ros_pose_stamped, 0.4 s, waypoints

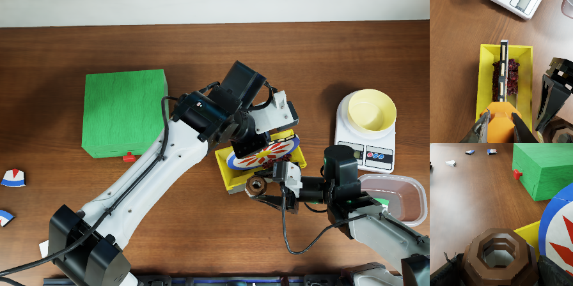R 220 -47 117, 16 94 -31, 99 -17 -1, 47. L 305 -51 219, 18 -52 -84, -95 -31 -1, 18. Camera 28 40 906, 35 1 -94, -1 -100 -1
right_pose: {position: {x: 0.2202, y: -0.0474, z: 0.1170}, orientation: {x: -0.620, y: -0.518, z: -0.448, w: 0.383}}
right_gripper: {position: 0.0471}
left_pose: {position: {x: 0.3049, y: -0.0509, z: 0.2186}, orientation: {x: 0.774, y: -0.565, z: 0.234, w: 0.164}}
left_gripper: {position: 0.0176}

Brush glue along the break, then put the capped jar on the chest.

right_pose: {position: {x: 0.2203, y: -0.0475, z: 0.1169}, orientation: {x: -0.621, y: -0.518, z: -0.448, w: 0.382}}
right_gripper: {position: 0.0366}
left_pose: {position: {x: 0.3052, y: -0.0655, z: 0.2188}, orientation: {x: 0.761, y: -0.580, z: 0.235, w: 0.174}}
left_gripper: {position: 0.0044}
